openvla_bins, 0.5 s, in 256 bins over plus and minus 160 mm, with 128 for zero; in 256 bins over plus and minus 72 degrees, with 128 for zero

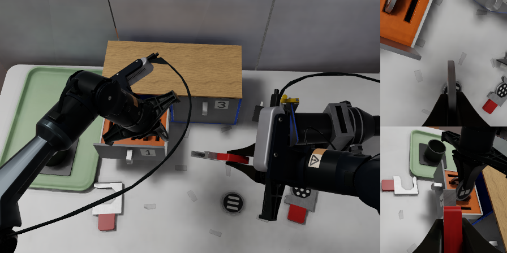R 71 52 611, -76 -5 65, 15 -98 10, 11. L -68 2 784, 36 25 90, 83 -52 -19, 5. Camera 956, 0 -45 -90

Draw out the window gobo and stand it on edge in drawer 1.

128 128 128 128 128 128 0 122 118 192 148 108 171 0
